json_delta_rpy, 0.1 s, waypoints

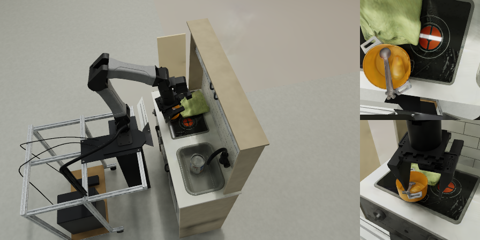R 203 -34 99, 14 0 -99, 19 -98 2, 73. Camera 103 -773 1135, 14 55 -82, 97 -23 0

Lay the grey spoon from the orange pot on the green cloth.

{"arm": {"position": {"x": 16.1, "y": 19.6, "z": 14.3}, "rotation": {"roll": -1.6, "pitch": -1.2, "yaw": 7.5}, "grip": 1.00}}
